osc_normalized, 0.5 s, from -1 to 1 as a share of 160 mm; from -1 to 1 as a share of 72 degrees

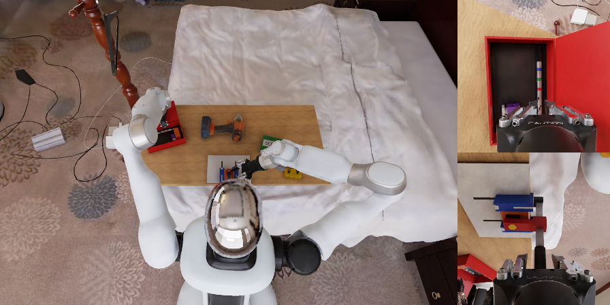R 367 18 268, -4 71 -70, -100 -5 1, 45. L 669 379 207, 23 10 -97, 89 38 25, 14. Camera -168 6 1376, 51 2 -86, 5 -100 1

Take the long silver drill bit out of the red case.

[0.000, 0.000, 0.000, 0.000, 0.000, 0.000, 0.08, 0.039, 0.017, -0.213, 0.000, 0.000, -0.006, 0.55]
